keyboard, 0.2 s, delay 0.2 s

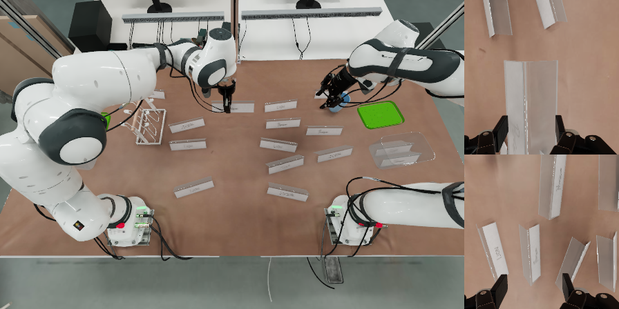R 400 694 524, -29 96 -2, 7 0 -100, 69. L -25 724 518, 3 100 -2, 3 2 100, 61. Camera 936, -1 94 35, 100 1 0

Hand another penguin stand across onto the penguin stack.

R> a29 r3 w1 L> a1 r1 x41
